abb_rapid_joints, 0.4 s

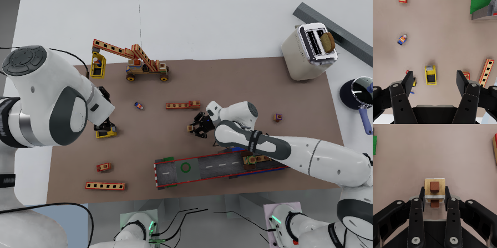R joints 1 31 40 -111 39 154 -87, 506 93 44, -4 66 -75, 100 0 -6, 32. L joints -3 -9 -3 -100 0 91 84, 506 396 337, 0 0 -100, -100 -7 0, 68. Camera 324 140 934, 23 -2 -97, -5 -100 1
T_ROB_R: MoveAbsJ [0.6,30.9,40.2,-111.0,38.6,154.1,-86.6], vmax, fine, tool0;
T_ROB_R: g_MoveTo 31.7;
T_ROB_L: MoveAbsJ [-2.9,-8.8,-2.6,-100.2,-0.4,90.8,84.1], vmax, fine, tool0;
T_ROB_L: g_MoveTo 67.7;

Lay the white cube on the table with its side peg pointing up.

T_ROB_R: MoveAbsJ [-2.6,34.7,43.7,-110.8,40.3,156.1,-95.9], vmax, fine, tool0;
T_ROB_R: g_MoveTo 0.0;
T_ROB_L: g_MoveTo 68.3;
